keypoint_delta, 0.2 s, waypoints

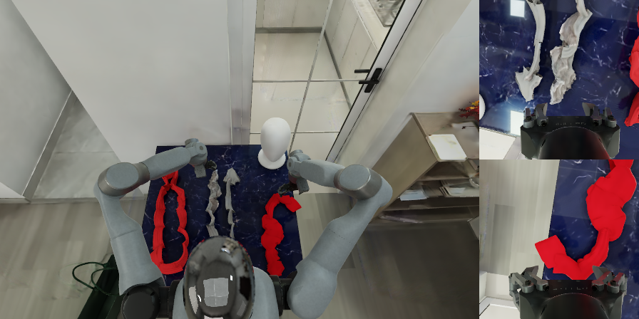R 254 1220 577, 0 100 -1, -98 0 -18, 94. L -161 1184 698, 9 96 26, -97 14 -20, 65. Camera 1344, 0 84 55, 100 0 0

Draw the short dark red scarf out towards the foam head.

R501500504503501502495500500 L500496500495501501504499503
